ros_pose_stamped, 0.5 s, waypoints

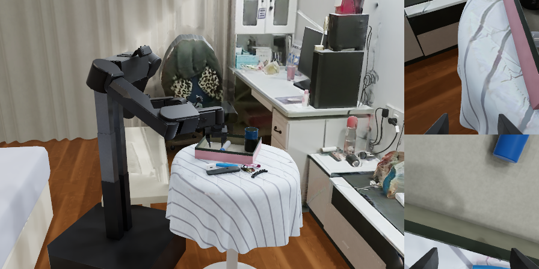R 440 35 83, -6 19 -98, 93 36 1, 52. L 274 342 92, 87 2 -50, 2 -100 -1, 35. Camera 993 -1662 788, -32 88 -34, 94 34 0
right_pose: {position: {x: 0.4395, y: 0.0354, z: 0.0828}, orientation: {x: -0.561, y: -0.821, z: -0.061, w: 0.079}}
right_gripper: {position: 0.0519}
left_pose: {position: {x: 0.2737, y: 0.3418, z: 0.0925}, orientation: {x: -0.866, y: -0.007, z: -0.499, w: 0.007}}
left_gripper: {position: 0.0355}

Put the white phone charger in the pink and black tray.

right_pose: {position: {x: 0.4433, y: -0.0575, z: 0.0850}, orientation: {x: -0.513, y: -0.858, z: -0.012, w: 0.017}}
right_gripper: {position: 0.0579}
left_pose: {position: {x: 0.2740, y: 0.3418, z: 0.0926}, orientation: {x: -0.866, y: -0.008, z: -0.500, w: 0.008}}
left_gripper: {position: 0.0350}
